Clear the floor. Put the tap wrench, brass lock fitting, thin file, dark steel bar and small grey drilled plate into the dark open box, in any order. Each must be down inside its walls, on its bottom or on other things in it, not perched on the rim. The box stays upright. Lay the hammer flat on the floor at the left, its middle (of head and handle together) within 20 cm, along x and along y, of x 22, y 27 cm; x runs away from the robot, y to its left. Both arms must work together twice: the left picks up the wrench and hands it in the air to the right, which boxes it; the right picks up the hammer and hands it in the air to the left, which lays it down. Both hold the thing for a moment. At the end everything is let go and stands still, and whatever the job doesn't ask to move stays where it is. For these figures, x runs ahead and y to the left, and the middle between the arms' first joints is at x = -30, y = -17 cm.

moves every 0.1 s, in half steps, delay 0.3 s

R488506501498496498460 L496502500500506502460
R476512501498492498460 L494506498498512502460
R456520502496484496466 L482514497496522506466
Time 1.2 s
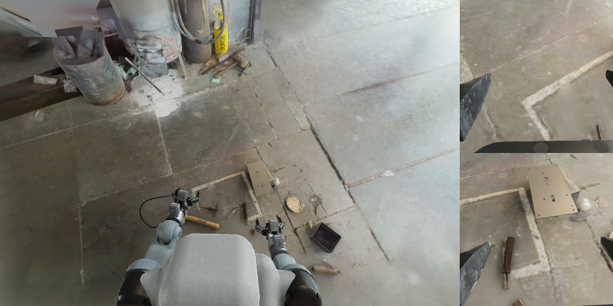C562 R546804320493559581600499510102e570728177 L445800353516555582598497482101e408748206

R442528501494480494485 L476518497494530508485
R432530503494478496495 L470518499494532510495
R430532501492476496500e530528541 L470518499496532508500e410458542
R450524500494482496500e526522533 L476514499496522506500e433466533
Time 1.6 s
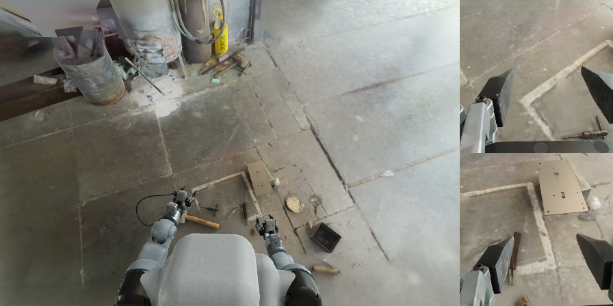C562 R538808321488561578598496519060e572730180 L443803352527558577594500467060e399745209

R448522502496482494500 L476518497496522508500
R438530501494478494500 L484516495496528506500
R444526503494482496500 L476516499496522508500
R446526505496482496500 L478516501496522508500
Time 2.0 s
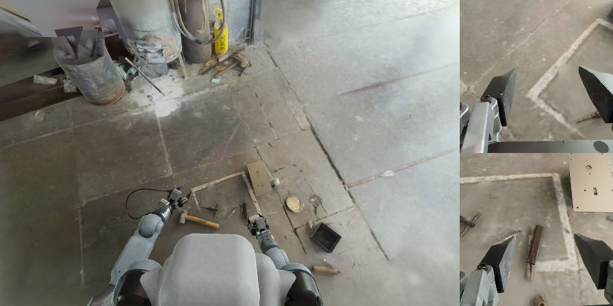C562 R525814321478566572594494534059e576736188 L439805351541561568585503447059e383738216

R436530501494478494500 L482518497494528506500
R444526501494480494500 L476516499496524506500
R444524503496480496500 L476516501496524508500
R438530503494478494500 L480520495494528508500
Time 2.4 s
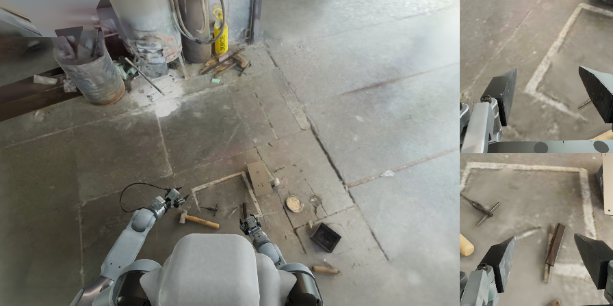C562 R513820321471570565588492547059e577742195 L435808350549565558573505432059e375732224

R446526501494482494500 L476514501496522506500
R444524505496482496500 L476516501496522506500
R436530501494478496500 L478518497496528508500
R444526503494482496500 L476514501496524508500
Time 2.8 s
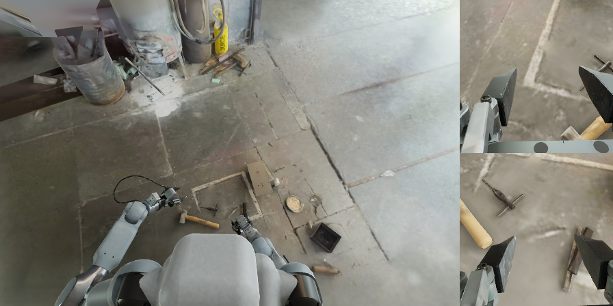C562 R503825321465573558580491559059e577748205 L431811349556568546560506420059e370728232

R444524505494482494500 L476516501496522506500
R436530503494478494500 L476518499496528506500
R444524503496480496500 L476516501496522508500
R446526503494480494500 L474512503496522508500
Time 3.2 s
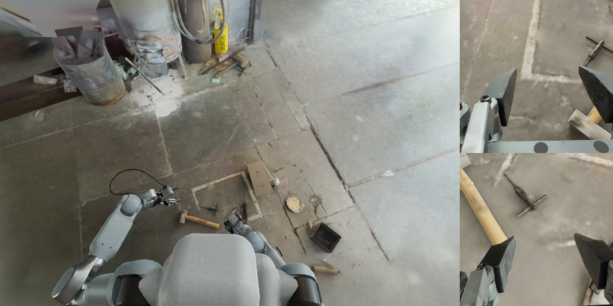C562 R491831321460577549571492570059e576753215 L428814348561572533542506410059e367727240

R438530501494478494500 L478514497496528506500
R444524505496482496500e451524532 L476514505496522506500
R446528501494482494500e427524513 L478514503496522506500
R440532501492482494500 L482516499496528506500
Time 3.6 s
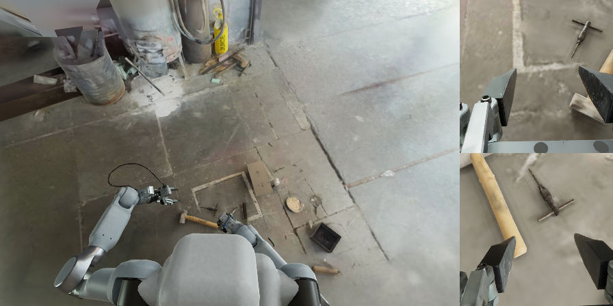C562 R480835322457580541561492579059e572757223 L424816347562575521526505404059e367727248

R448526502492484496500 L480514503496522506500
R450526504494482496500 L480514503496522506500
R446528503494482494500 L480514499496526506500
R450524502496484494500 L482512503496522506500
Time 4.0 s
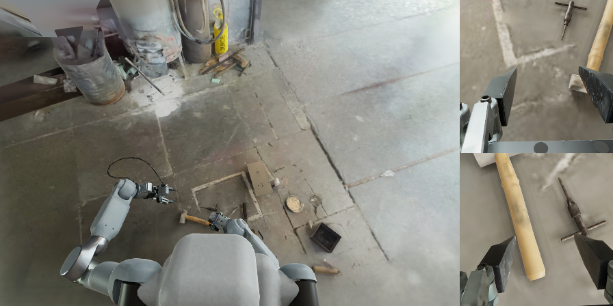C562 R468841322455584531548494587059e559762231 L419819347561579506507503400059e369728258

R456518500496486496500 L484510503496518504500e504490544
R468518499496488496500 L486510501498518504500e500484540
R472512501496490498500 L484510499498516506500
R478510501498492498500 L486508501498512504500
